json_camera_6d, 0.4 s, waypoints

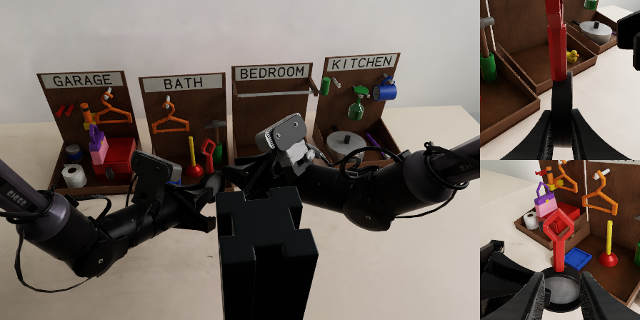R -7 14 589, -77 -14 62, 62 -40 68, 26. L -66 57 629, 60 -26 76, 80 27 -54, 12. Camera 579, 0 -76 -65
{"right": {"position": [-0.007, 0.014, 0.589], "rotation": [-0.155, -0.907, -0.392, 0.618, -0.398, 0.678], "gripper": 0.026}, "left": {"position": [-0.066, 0.057, 0.629], "rotation": [0.068, -0.928, -0.366, 0.798, 0.271, -0.539], "gripper": 0.012}}

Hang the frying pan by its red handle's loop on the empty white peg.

{"right": {"position": [-0.040, -0.002, 0.612], "rotation": [-0.155, -0.906, -0.394, 0.641, -0.396, 0.657], "gripper": 0.025}, "left": {"position": [-0.066, 0.057, 0.629], "rotation": [0.068, -0.928, -0.366, 0.798, 0.271, -0.539], "gripper": 0.000}}
